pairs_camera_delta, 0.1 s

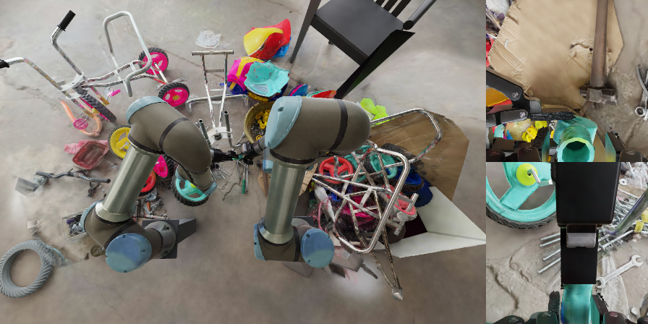R -10 -28 1028, -54 27 80, -14 -96 23, 27. L -52 -25 1012, 69 7 72, -71 26 65, 48. Camera 1290, 1 -23 -97

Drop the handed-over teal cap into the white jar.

R: position x=+0 y=+0 z=+0 rotation rx=+0.0 ry=-0.1 rz=+0.0 grip=-27 | L: position x=+2 y=+1 z=+2 rotation rx=+0.0 ry=-0.1 rz=+0.0 grip=-1
